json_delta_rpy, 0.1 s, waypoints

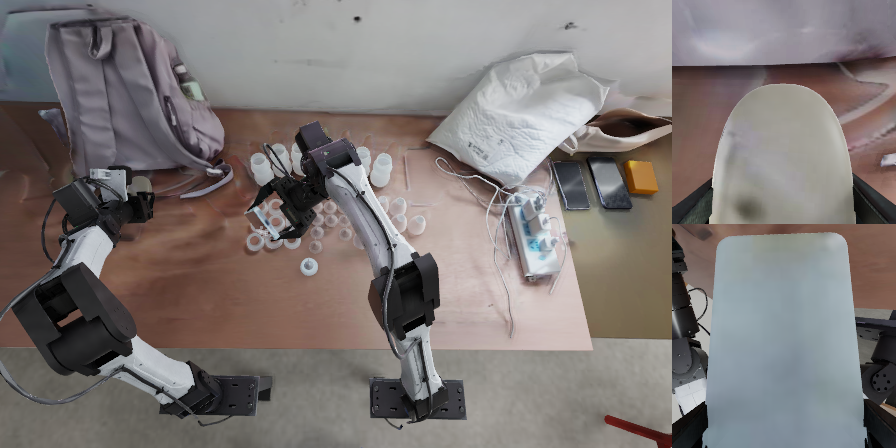R 334 101 205, -33 78 -53, -66 -59 -47, 73. L 447 449 70, 73 3 -69, 6 -100 2, 58. Camera 66 -42 887, 36 0 -93, 2 -100 1

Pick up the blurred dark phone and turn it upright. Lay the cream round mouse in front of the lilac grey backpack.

{"right": {"position": {"x": -2.1, "y": 0.7, "z": 10.0}, "rotation": {"roll": 1.8, "pitch": -1.6, "yaw": 0.8}, "grip": 0.32}, "left": {"rotation": {"roll": 0.6, "pitch": -0.2, "yaw": 0.0}, "grip": 0.17}}
